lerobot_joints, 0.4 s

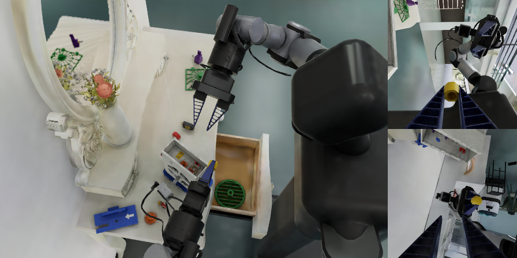R joints -21 -58 -13 -130 -107 73 46, 321 -104 371, 25 80 -55, -96 13 -25, 36. L joints -78 67 -98 -98 19 -59 -47, 279 -13 316, -22 -98 0, 0 0 100, 24. Camera 280 334 1124, 7 -49 -87, -99 -14 0
{"right_j1.pos": -21.0, "right_j2.pos": -58.4, "right_j3.pos": -13.5, "right_j4.pos": -129.8, "right_j5.pos": -107.2, "right_j6.pos": 73.4, "right_j7.pos": 46.1, "right_grip.pos": 35, "left_j1.pos": -78.4, "left_j2.pos": 66.8, "left_j3.pos": -97.6, "left_j4.pos": -98.5, "left_j5.pos": 19.2, "left_j6.pos": -59.0, "left_j7.pos": -46.5, "left_grip.pos": 23}

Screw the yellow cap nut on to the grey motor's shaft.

{"right_j1.pos": -6.4, "right_j2.pos": -44.5, "right_j3.pos": -15.5, "right_j4.pos": -128.9, "right_j5.pos": -113.4, "right_j6.pos": 71.6, "right_j7.pos": 34.1, "right_grip.pos": 35, "left_j1.pos": -78.3, "left_j2.pos": 67.0, "left_j3.pos": -97.7, "left_j4.pos": -98.7, "left_j5.pos": 19.2, "left_j6.pos": -58.9, "left_j7.pos": -46.3, "left_grip.pos": 0}
